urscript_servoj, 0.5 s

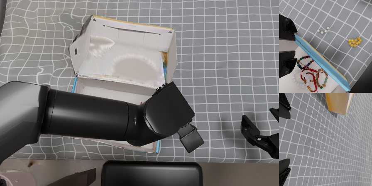R joints 23 -15 -33 -154 -7 73 39, 372 -345 188, 79 19 -59, 25 -97 2, 82. L joints -113 10 -117 -112 23 37 -57, 387 -43 171, 12 1 -99, -54 84 -6, 22. Camera 292 9 856, 20 5 -98, 1 -100 -5
servoj([0.4023, -0.2654, -0.5798, -2.6860, -0.1304, 1.2696, 0.6780]) # right
rq_move(0) # right
servoj([-1.9667, 0.1709, -2.0473, -1.9593, 0.3964, 0.6504, -0.9933]) # left
rq_move(187) # left

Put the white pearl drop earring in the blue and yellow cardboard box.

servoj([-1.6965, 0.0104, -2.0019, -1.6704, 0.1952, 0.6500, -1.0445]) # left
rq_move(183) # left
